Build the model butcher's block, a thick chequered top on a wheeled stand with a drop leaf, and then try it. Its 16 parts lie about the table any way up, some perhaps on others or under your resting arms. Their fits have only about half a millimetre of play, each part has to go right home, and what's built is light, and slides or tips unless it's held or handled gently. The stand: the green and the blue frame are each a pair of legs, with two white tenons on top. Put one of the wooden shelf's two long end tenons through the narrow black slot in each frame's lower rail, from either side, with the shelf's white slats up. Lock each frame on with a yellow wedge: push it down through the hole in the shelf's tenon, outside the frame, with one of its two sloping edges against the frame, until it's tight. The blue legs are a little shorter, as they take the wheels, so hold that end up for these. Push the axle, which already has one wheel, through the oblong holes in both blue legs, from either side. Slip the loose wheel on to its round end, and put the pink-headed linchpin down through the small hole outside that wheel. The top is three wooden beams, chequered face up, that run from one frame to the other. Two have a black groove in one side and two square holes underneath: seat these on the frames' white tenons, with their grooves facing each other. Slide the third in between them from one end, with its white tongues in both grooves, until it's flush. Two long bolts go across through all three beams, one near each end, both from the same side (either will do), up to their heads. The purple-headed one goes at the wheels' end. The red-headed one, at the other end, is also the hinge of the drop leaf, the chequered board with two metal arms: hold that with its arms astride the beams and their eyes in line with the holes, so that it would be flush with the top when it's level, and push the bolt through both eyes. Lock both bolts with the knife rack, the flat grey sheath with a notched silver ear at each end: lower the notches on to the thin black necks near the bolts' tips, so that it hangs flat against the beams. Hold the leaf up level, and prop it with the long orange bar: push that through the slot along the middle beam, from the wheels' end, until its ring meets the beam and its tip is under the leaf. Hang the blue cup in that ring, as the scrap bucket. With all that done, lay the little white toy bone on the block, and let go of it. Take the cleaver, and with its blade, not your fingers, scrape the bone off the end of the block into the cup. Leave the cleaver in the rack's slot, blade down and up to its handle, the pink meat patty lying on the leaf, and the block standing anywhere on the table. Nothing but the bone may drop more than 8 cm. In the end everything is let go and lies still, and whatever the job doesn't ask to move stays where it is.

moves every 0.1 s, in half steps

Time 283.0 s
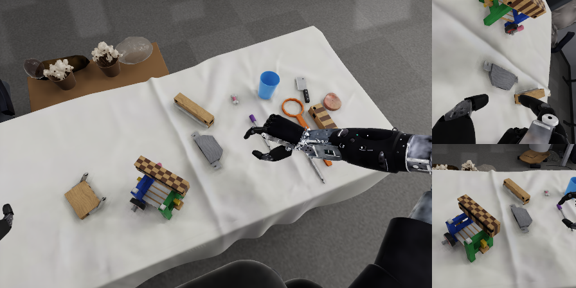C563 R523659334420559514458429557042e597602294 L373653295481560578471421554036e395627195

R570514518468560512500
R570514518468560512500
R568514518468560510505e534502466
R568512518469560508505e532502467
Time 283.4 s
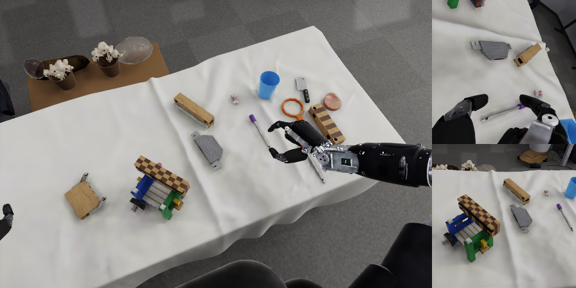C563 R537661339427558536497445583043e604601288 L373653295481560578471421554036e395627195

R570514517469560508500
R568514518469558506500
R565512519470556504500
R567510520472554505500
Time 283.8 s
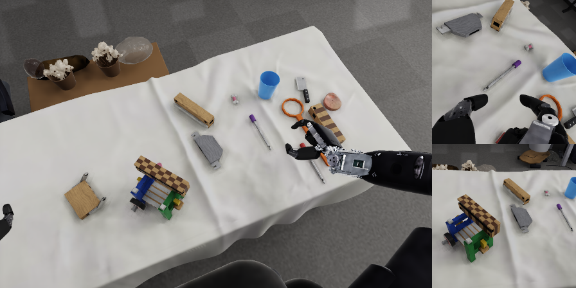C563 R552664344443565550537466586043e608600283 L373653295481560578471421554037e395627195

R567510520474552505505
R565510519474550504505
R567510522475548502505
R569510522477546502500
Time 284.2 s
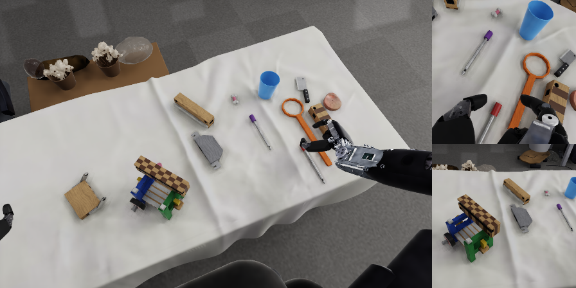C563 R564666347459574554565482574045e609598281 L373653295481560578471421554037e395627195

R569510522479542503500
R567510522479540503500
R566510524481536501500e505510495
R566510524483532502500e505514497
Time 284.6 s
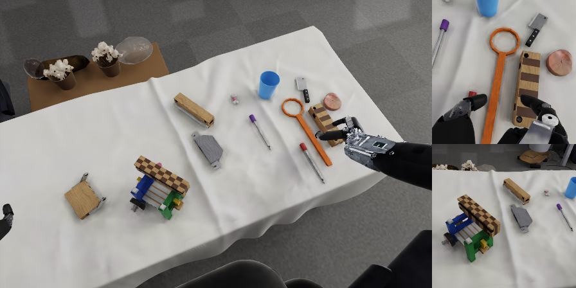C563 R579668352474581552585493553045e609599280 L373653295481560578471421554037e395627195

R563520521482530504500
R556524521485526502500
R531530516494514500500
R507534512
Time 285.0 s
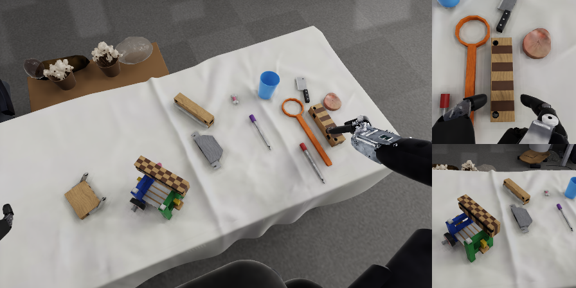C563 R590674357482586548593499537045e609603282 L373653295481560578471421554037e395627195

R498522506
R500508500
hold
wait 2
R498514501
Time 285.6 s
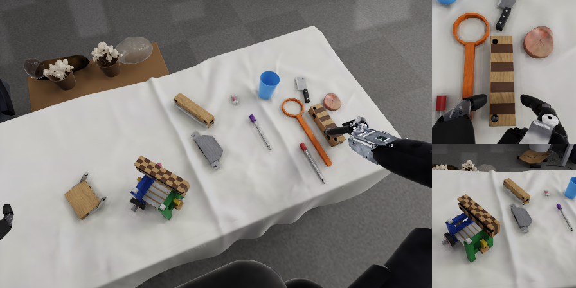C563 R589676358482586548593499537045e608605283 L373653295481560578471421554037e395627195

R497522503
R497524503498498501500
R499518504
R498514501
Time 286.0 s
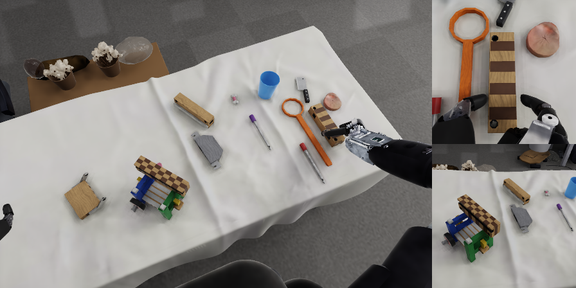C563 R589680358481586547593500538045e607608285 L373653295481560578471421554037e395627195

R498512501
R499512502
R499510502
R499510502
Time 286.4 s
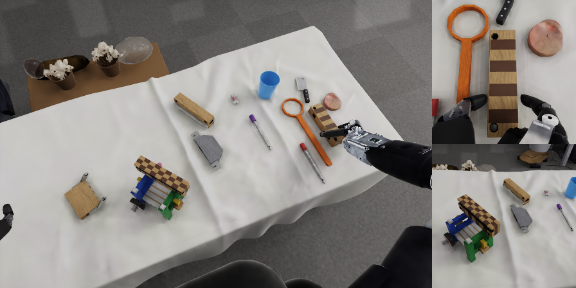C563 R589682359481586547593500538045e607609285 L373653295481560578471421554037e395627195

R499508502500500500496
R498504501
R498502501500500500493
R499502502500500500494
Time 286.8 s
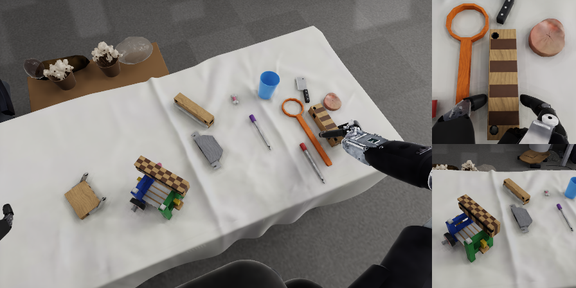C563 R588683359481586547593500538044e607610286 L373653295481560578471421554037e395627195

R500502500500500500460
R500500500500500500461
R500500500500500500468
R500500500500500500468
R500500500500500500468
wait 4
R501486498
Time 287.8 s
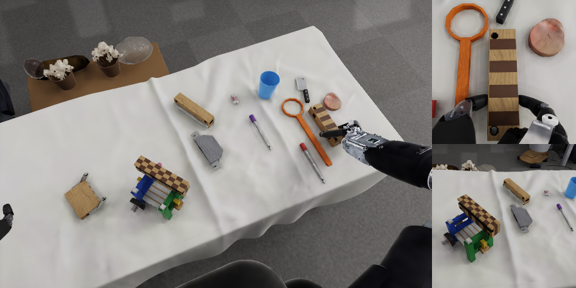C563 R588683359481586547593500538037e607609285 L373653295481560578471421554037e395627195

R501470498
R503450495
R504438491
R503460495
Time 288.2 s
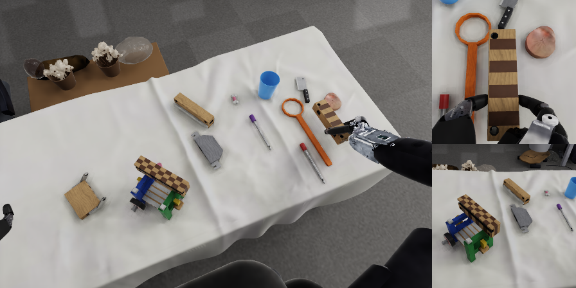C563 R589674357481586546593500538037e609603283 L373653295481560578471421554037e395627195

R500486500
hold
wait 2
R470490490503482497490 L543492511495506497500
R442480478504464493490 L587482523487510493500
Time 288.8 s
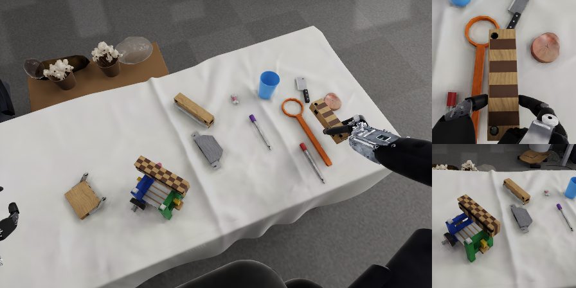C563 R587672356480586547590498543037e609602282 L377653296482562577471422556037e395627195

R432478474504454493490 L608474529484514490500
R434478474506450491490 L614470532484518490500
R434478474511446490490 L617470533482520489500
R432476474513442491490 L617470533479522486500
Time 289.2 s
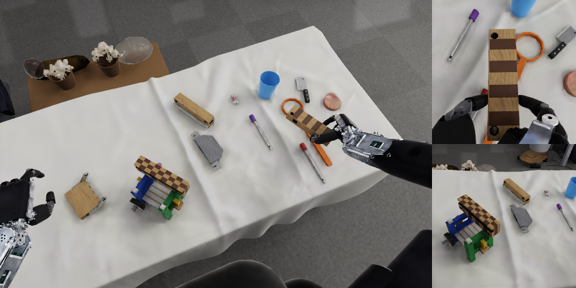C563 R572668351469585541568489573037e609598280 L400648302496573568471434569037e394626201

R432478474517440492490 L615468533479524486500
R432478474520440493490 L617468533477524486500
R434478474524442494490 L619468536477524484500
R434478474528442495490 L619468536477524484500
